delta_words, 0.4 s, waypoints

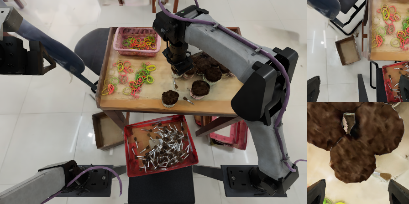R 102 491 370, 15 97 21, 52 11 -85, 70. L -296 280 217, 2 89 45, 100 -2 0, 90. Camera 578, 0 92 38, 100 0 0

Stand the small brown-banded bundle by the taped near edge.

R right 10 down 54 away 8 tipnear 3 cw 1 tipright 2 close 1 L right 0
